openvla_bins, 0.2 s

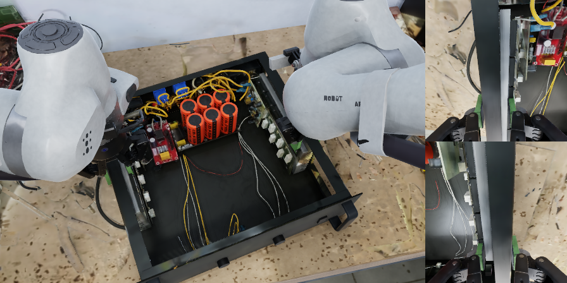R 181 -2 767, 3 55 84, 93 -33 18, 37. L -174 56 722, 0 50 87, 92 -33 19, 34. Camera 771, 0 -49 -87

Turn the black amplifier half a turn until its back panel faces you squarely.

128 126 129 128 128 127 1 129 129 127 128 127 127 1
